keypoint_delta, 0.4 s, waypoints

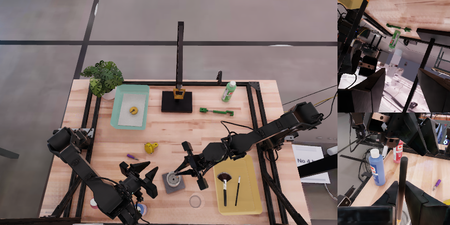R 25 798 124, -86 39 -32, -34 0 94, 6. L -74 796 148, 65 34 68, -75 36 55, 40. Camera 1025, -1 90 43, 100 1 0

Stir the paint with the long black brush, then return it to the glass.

R497504507499499506503499495 L500500500497501502504498497
